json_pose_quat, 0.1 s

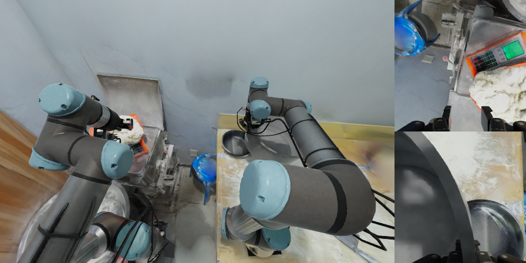R 486 -295 251, -2 -12 -99, 18 98 -12, 12. L 372 329 431, 51 -2 -86, -1 100 -3, 40. Camera -73 44 901, 66 -4 -75, -5 -100 1
{"right": {"position": [0.486, -0.295, 0.251], "rotation": [0.006, -0.089, -0.994, 0.060], "gripper": 0.012}, "left": {"position": [0.372, 0.329, 0.431], "rotation": [0.264, -0.008, 0.964, -0.012], "gripper": 0.040}}

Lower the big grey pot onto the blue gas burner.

{"right": {"position": [0.510, -0.195, 0.259], "rotation": [0.007, -0.097, -0.994, 0.053], "gripper": 0.000}, "left": {"rotation": [0.265, -0.008, 0.964, -0.012]}}
